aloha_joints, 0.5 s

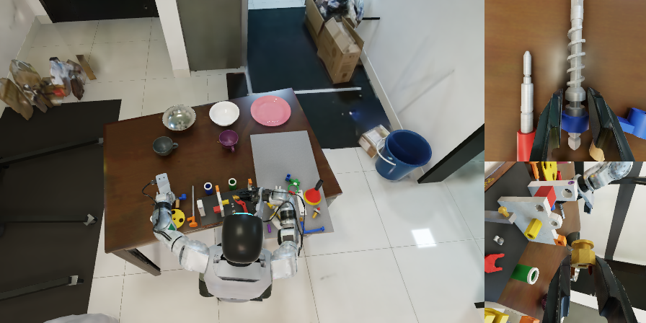R joints -41 -19 4 27 -28 -73 64, 288 26 172, 8 95 -29, 11 28 95, 23. L joints -42 50 -43 54 -85 38 8, 333 357 12, 46 19 -87, 38 -93 0, 25. Camera -181 -16 1235, 51 3 -86, 7 -100 0
[-0.736, 0.877, -0.751, 0.947, -1.475, 0.663, 0.137, 0.31, -0.713, -0.332, 0.064, 0.473, -0.488, -1.266, 1.118, 0.28]

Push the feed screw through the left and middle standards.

[-0.749, 0.880, -0.782, 0.988, -1.430, 0.652, 0.056, 0.10, -0.713, -0.332, 0.064, 0.473, -0.488, -1.266, 1.118, 0.13]
